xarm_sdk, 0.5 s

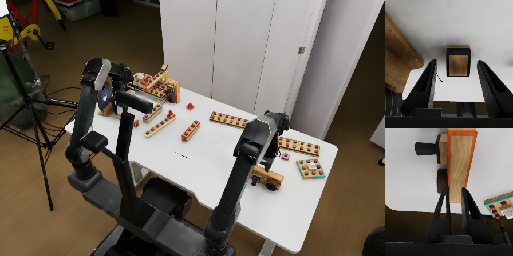R 341 -375 101, -1 -13 -99, 100 2 -2, 15. L 334 408 32, -17 -1 -99, 4 -100 0, 57. Camera -457 -517 1042, 61 38 -69, 53 -85 0
right.set_servo_cartesian([340.7, -375.0, 100.7, -179.1, 7.4, 91.1])
right.set_gripper_position(133)
left.set_servo_cartesian([334.3, 408.2, 32.3, -180.0, 9.7, 2.5])
left.set_gripper_position(514)

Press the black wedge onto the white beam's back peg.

right.set_servo_cartesian([341.4, -374.5, 109.4, -180.3, 7.5, 91.0])
right.set_gripper_position(125)
left.set_servo_cartesian([332.1, 407.4, 17.1, -180.3, 9.7, 2.2])
left.set_gripper_position(517)
